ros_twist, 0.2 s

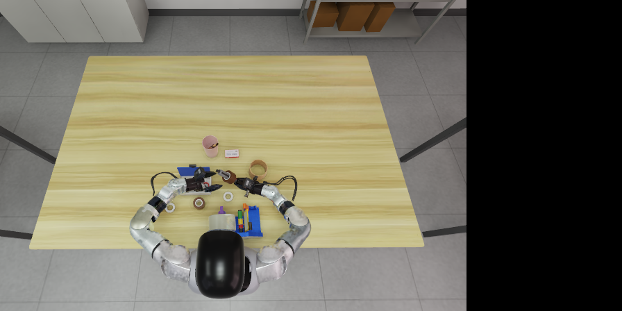R 336 -47 78, 41 83 -39, -91 36 -19, 20. L 322 41 146, 28 -90 -33, 84 40 -37, 68. Camera 14 -26 1101, 40 0 -92, 0 -100 0

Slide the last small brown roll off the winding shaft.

right_twist: {linear: {x: 0.000, y: 0.000, z: 0.000}, angular: {x: 0.00, y: 0.00, z: 0.00}}
right_gripper: {position: 0.000}
left_twist: {linear: {x: 0.012, y: -0.027, z: -0.008}, angular: {x: -0.01, y: -0.01, z: -0.01}}
left_gripper: {position: 0.068}
